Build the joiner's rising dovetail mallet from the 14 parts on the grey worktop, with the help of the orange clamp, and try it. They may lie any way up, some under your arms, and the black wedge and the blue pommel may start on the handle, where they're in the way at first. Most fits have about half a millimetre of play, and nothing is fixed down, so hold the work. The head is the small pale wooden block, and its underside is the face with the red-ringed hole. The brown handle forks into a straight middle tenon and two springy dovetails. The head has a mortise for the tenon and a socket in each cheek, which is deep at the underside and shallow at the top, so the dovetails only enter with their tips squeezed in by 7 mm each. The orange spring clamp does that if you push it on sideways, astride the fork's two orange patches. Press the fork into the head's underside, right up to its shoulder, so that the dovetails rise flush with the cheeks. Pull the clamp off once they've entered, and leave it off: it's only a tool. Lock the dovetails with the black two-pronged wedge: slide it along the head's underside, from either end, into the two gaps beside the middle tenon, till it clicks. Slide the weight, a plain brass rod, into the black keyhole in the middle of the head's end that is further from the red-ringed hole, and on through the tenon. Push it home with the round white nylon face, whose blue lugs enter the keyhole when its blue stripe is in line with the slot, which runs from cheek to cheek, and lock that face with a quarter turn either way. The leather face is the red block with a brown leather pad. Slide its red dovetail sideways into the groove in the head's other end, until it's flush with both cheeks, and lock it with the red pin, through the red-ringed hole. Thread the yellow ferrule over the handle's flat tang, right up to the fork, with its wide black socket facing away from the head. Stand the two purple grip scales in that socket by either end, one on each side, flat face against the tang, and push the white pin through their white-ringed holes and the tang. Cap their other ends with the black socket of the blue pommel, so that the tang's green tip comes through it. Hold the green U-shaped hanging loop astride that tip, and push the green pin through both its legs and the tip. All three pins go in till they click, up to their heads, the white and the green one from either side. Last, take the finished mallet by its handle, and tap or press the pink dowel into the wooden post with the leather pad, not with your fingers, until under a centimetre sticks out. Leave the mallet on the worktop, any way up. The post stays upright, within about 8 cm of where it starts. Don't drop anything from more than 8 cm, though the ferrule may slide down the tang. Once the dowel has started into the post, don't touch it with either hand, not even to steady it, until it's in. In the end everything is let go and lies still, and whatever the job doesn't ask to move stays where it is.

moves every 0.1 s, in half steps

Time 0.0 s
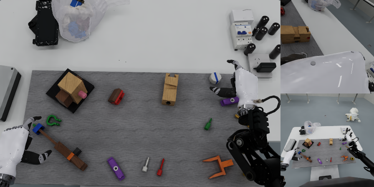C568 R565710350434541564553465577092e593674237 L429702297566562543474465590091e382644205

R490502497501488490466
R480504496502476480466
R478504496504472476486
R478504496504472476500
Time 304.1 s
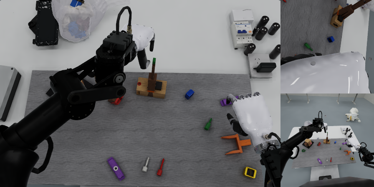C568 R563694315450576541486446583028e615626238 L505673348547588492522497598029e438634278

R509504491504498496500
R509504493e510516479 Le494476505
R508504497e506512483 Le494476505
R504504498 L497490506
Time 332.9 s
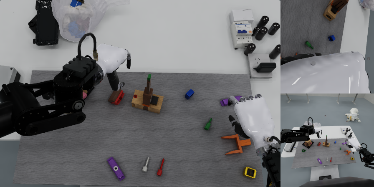C568 R564695314451577541484445582030e616628236 L486678335548587490528496596045e415613273

L452508502501498508500
L450512501501496508500
L440518500501496508500
L428522501499496510500
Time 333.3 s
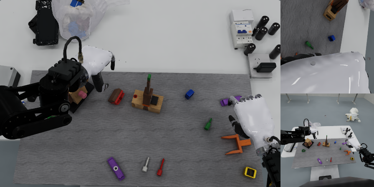C568 R564695314451577541484445582030e616628236 L477681335543590491526497597045e410613271

L450514501499496508500e485484489
L452514502501496506500e489484489
L446510505503496508500
L432518504501494510500
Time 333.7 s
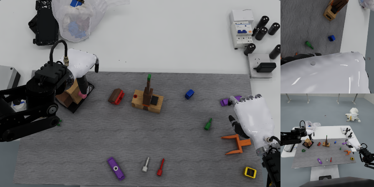C568 R564695314451577541484445582030e616628236 L463686335537593493522499597045e406611268

L452512502501496506500
L452516498501496506500
L442522499501496510500
L432526500501494510500
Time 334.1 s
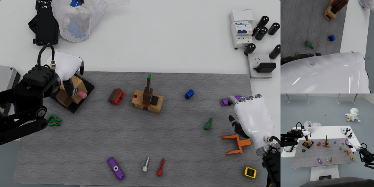C568 R564695314451577541484445582030e616628236 L452690335531595494520500598045e403611266

L454516500501496506500
L452518500501494508500
L442524501501494510500
L430530501501494510500
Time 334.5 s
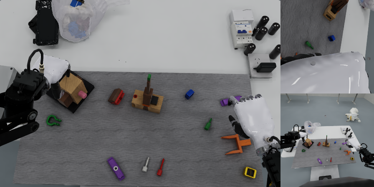C568 R564695314451577541484445582030e616628236 L441694335525597496516500599045e400612264

L452520500501496506500
L454522498501496508500
L444528499503496510500
L434536498501494512500
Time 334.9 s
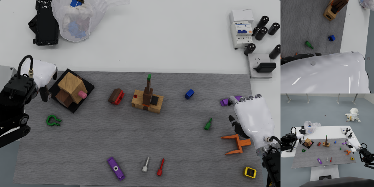C568 R564695314451577541484445582030e616628236 L430699335519598498513500599045e398614262

L458524500501496508500
L462524500501496508500
L448532499501496510500
L437542496499496512500
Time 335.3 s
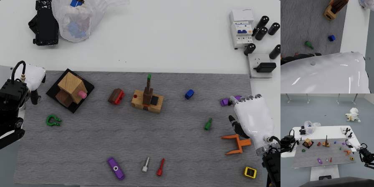C568 R564695314451577541484445582030e616628236 L419705335512599499510500600045e397616262

L460530498499498508500
L462530498501500508500
L454538500501500512500
L441546495499498514500
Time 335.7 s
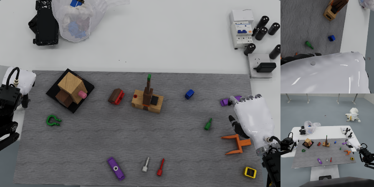C568 R564695314451577541484445582030e616628236 L409712335504600500508500600045e397620262

L466532497501500510500
L464534497501500510500
L456538502501500512500
L454542498501500514500
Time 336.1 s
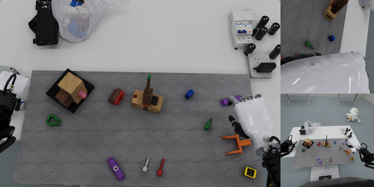C568 R564695314451577541484445582030e616628236 L401718335497600501508500600045e398624263

L466536499501502512500
L484522498
L488516501500500504500
L486518503503502506500
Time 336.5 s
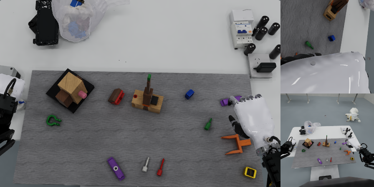C568 R564695314451577541484445582030e616628236 L395723335490599502508499600045e399628263

L484520501
L488518499500500504500
L490514501
L494510501500502504500
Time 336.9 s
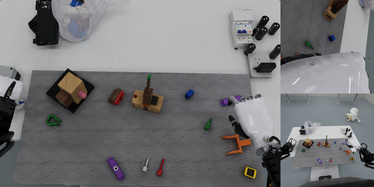C568 R564695314451577541484445582030e616628236 L392726335487599503508498600045e400631264

L494508501
L496508502
L494510503500500502500
L496510500
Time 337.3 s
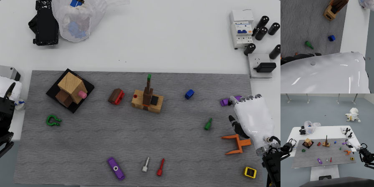C568 R564695314451577541484445582030e616628236 L390727335486599503508498600045e401633264

L500506500
hold
hold
hold
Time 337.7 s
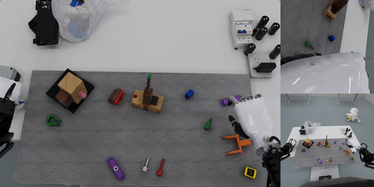C568 R564695314451577541484445582030e616628236 L390728335485599503508498600045e401633264

hold
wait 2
L500514500
L500528500
L502524496
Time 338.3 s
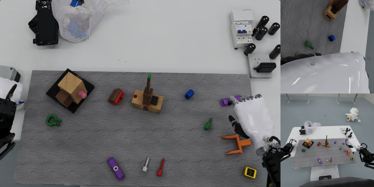C568 R564695314451577541484445582030e616628236 L390731335485599503509498600045e402636264

L504522496
L500522500
L502524498
L502516498
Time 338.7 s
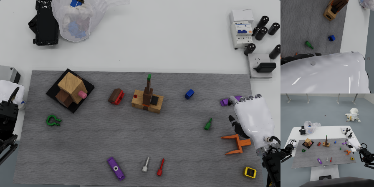C568 R564695314451577541484445582030e616628236 L390735335485599503509498600045e404640264

L502512500
L502510500
L502512500
L502508500
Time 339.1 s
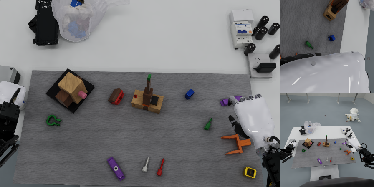C568 R564695314451577541484445582030e616628236 L390736335485599503509498600045e405642264

L502508500
L502510500
L502512500
L502508500
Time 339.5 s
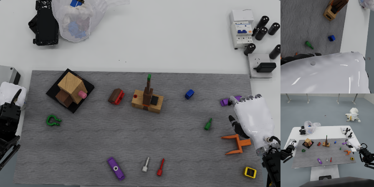C568 R564695314451577541484445582030e616628236 L390738335485599503509498600045e405643264

hold
hold
hold
L500498500500500500490
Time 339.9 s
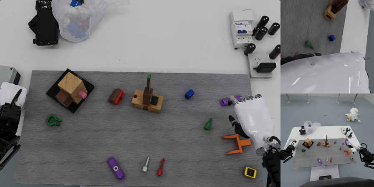C568 R564695314451577541484445582030e616628236 L390739335485599503509498600045e406644264

L500500500500500502490
hold
hold
hold
hold
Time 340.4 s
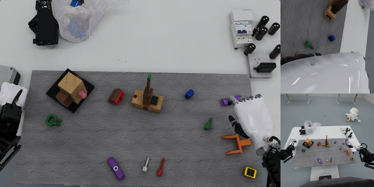C568 R564695314451577541484445582030e616628236 L390739335485599503509498600041e406644264

L498498500500500500462
L500500500500500500462
L500500500500500500467
L500500500500500500467
L500500500500500500467
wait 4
L500484500
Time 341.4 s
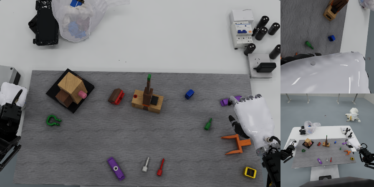C568 R564695314451577541484445582030e616628236 L390738335485599503509499600037e405643264

L500470500
L496458504
L494456505
L496456502
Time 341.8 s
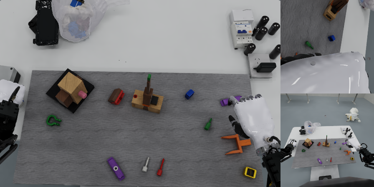C568 R564695314451577541484445582030e616628236 L391732335485599503509499600037e403637264

L496458502
L496474504
L496488504
hold
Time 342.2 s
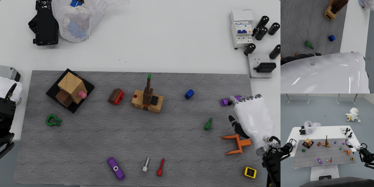C568 R564695314451577541484445582030e616628236 L390728335485599503509498600037e401633264

hold
hold
R484498496489502509520 L510472499
R467496493478504520520 L522444498500502498490
R472490497487502513511 L516452504
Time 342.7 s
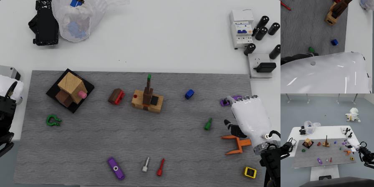C568 R561695313446576535490453587045e616627236 L393722334486599503510499600037e399628263

R478490498489502511500 L526462498503506490490
R472496497481502516500 L547466486502514482490
R468490497483500516500e502504498 L549464485502514480490
R468490497483500516500e500506498 L549466485502514480490
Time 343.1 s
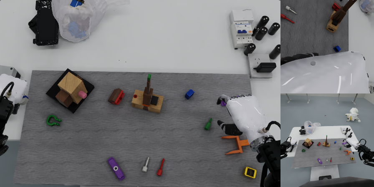C568 R556694312438574527496463593045e616626236 L402716332497600504518497598037e395621260

R467496493480502520500 L556468481502518478490
R473494494483502516500 L547474484502516482490
R470492497485502515500 L545476484504514482490
R465492495482502518500 L556474481504518478490
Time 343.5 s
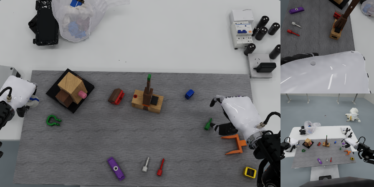C568 R550694311430569518502477597045e616626237 L413711328513599505530491595037e391618255

R470494497483500516500 L548478481502514480490
R472492499485500515500 L546478482502514482490
R470494497481502516500 L556476479502518480490
R472492497483502514500 L552478479502516480490e486504479
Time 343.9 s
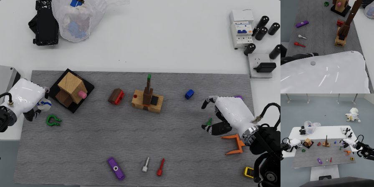C568 R544693309423562510506491599045e615626239 L424706324527596504539485591037e389617252

R472492499485502515500 L552480481504514482490e486508481
R470494497482502518500 L554488471502516480490
R472494497483500516500e491492515 L556486475502516480490
R472492497485500515500e491490515 L556486479502514482490
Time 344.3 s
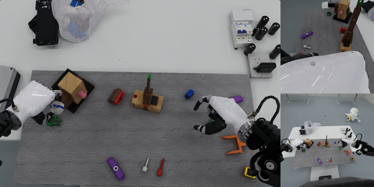C568 R538692308416554504508504600045e614626242 L435703320541591503547477585037e387618250

R474494496481502516500 L564486478504516482490
R474496496481502516500 L566486480504516480490
R472492497483500516500 L568486480502518480490
R469494495483500516500 L568488478504518482490e498532496
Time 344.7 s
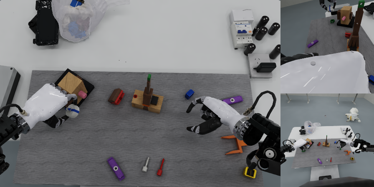C568 R533692307410544499508519598045e612626244 L449698317553585501553466578037e388620250

R472494497483502516500 L570486479504518482490e498538496
R482496500491500509500 L536508477497508488490
R484496499491500509500 L540502480499508488490
R476496496485502513500 L559490482504512484490
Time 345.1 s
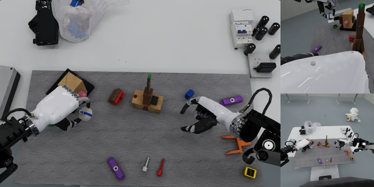C568 R529691306407536496507529595045e611627246 L459697313561579498555460573037e388625250

R471496495483502516500 L574486479504518482490
R482496496489500511500 L553492483503512488490e502536498
R482496498489500509500 L551492485503510488490e501542494
R474496496485500513500 L556504473499512484490
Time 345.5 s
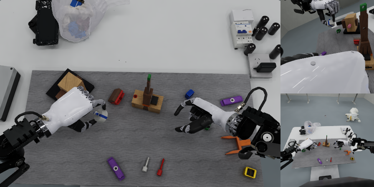C568 R524690305404527493505539592045e610629248 L470694311568573495557451566037e389632251

R469496495483500516500 L570494473502516482490
R480498496489502511500e491498513 L551492485503510488490
R478498496489500509500e489498515 L551492483503510488490e510544495
R471498495485500511500 L559488482504512484490e513554493
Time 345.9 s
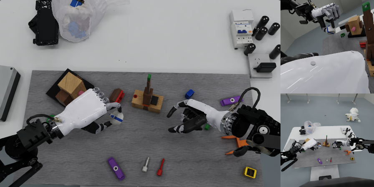C568 R519689304402517492501549587046e608629251 L482691308575566491557443559037e392638253

R469498495485500513500 L558502473499512484490
R476498496487500511500 L552498481501510488490
R486498499494500505500 L531494491501504494490
R484500499498500502500 L525494492501504494490e507534485
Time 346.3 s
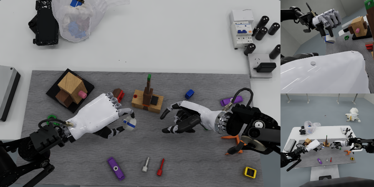C568 R515689303401511491499555584046e606631253 L490690306578561488556438555037e395644253

R480500498 L525494492501504492490e508542481
R478498496496500502500 L525508484497504494490
R482498498 L521502488499504494490
R486498499 L518494494501504494490
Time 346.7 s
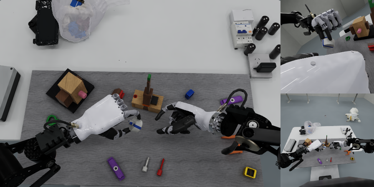C568 R512689302401510491498556583046e605632254 L494690304580558486555436553037e396649252

R490498501500500502500 L516496497e507526487
R490498499 L514496497e506528483
R490498499498500502500 L513506489498502496490
R490500499 L513500493
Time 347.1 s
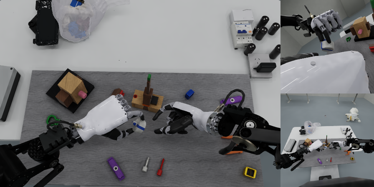C568 R510689302401509491498556583046e604632255 L496690303581557486555435552037e397653250

R490500499 L512498497500502496490
R494500501 L508498497
L504498500e503516490
Le503516488
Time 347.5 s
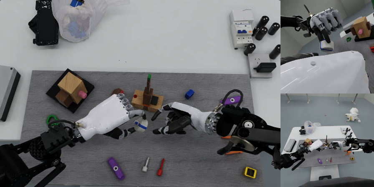C568 R509689302401509491498557582046e604633256 L497689303582556485554434552037e398655249

L501504494
L502502496
hold
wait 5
R488500497500502502500
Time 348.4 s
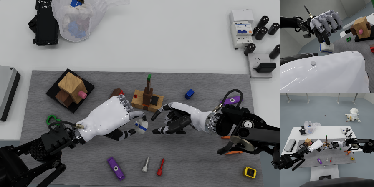C568 R509689302401509492498557582046e603633256 L498689303582555485554434552037e398656249

R477502494502502502500
R473502490502500500500
R479502492502500500500
R483502494504500500500
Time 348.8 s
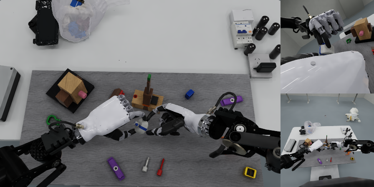C568 R504690302401508493499555583046e602634258 L498689303582555485554434552037e398656249

R489502495
R489502495
R488504497
R486504495
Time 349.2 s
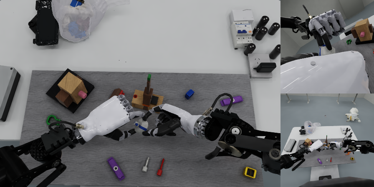C568 R502690301401508493499554584046e601635259 L498689303582555485554434552037e398656249

R490504497
R496502498500500500460
R498502498500500500460e496490504
R500502500500500498467e498490504
